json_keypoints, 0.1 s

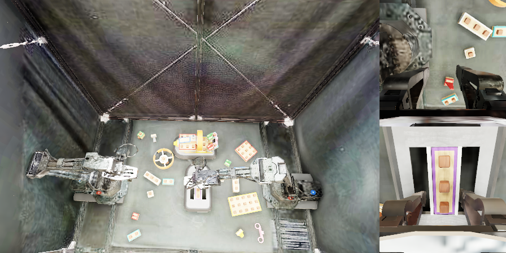R 4 -19 41, -1 -3 -100, 0 100 -3, 52. L -2 335 199, -1 0 -100, 0 -100 0, 41. Camera -219 19 1228, 44 2 -90, 3 -100 0
{"right": {"points": [5.3, -15.7, 160.7, 4.3, -55.4, 41.8, 4.4, 17.0, 39.7]}, "left": {"points": [-1.3, 335.0, 319.2, -2.0, 304.1, 199.3, -1.9, 365.3, 199.2]}}

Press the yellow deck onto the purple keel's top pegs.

{"right": {"points": [4.0, -17.2, 178.0, 3.1, -56.1, 58.8, 3.1, 16.5, 57.3]}, "left": {"points": [-1.2, 335.2, 319.1, -2.1, 304.0, 199.2, -1.8, 365.6, 199.0]}}
